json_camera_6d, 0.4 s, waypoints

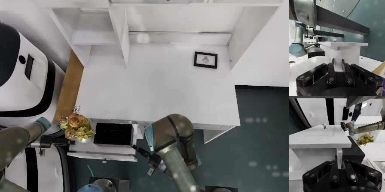R -57 309 1078, -85 -46 24, -5 -39 -92, 16. L -445 290 1105, 89 17 42, -45 33 83, 27. Camera 1057, -5 -40 -92
{"right": {"position": [-0.057, 0.309, 1.078], "rotation": [-0.519, 0.796, -0.310, -0.050, -0.390, -0.919], "gripper": 0.016}, "left": {"position": [-0.445, 0.290, 1.105], "rotation": [-0.005, 0.928, -0.372, -0.453, 0.330, 0.828], "gripper": 0.027}}

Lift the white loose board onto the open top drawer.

{"right": {"position": [-0.057, 0.309, 1.078], "rotation": [-0.519, 0.796, -0.310, -0.050, -0.390, -0.919], "gripper": 0.026}, "left": {"position": [-0.446, 0.290, 1.105], "rotation": [-0.004, 0.928, -0.373, -0.454, 0.331, 0.827], "gripper": 0.042}}
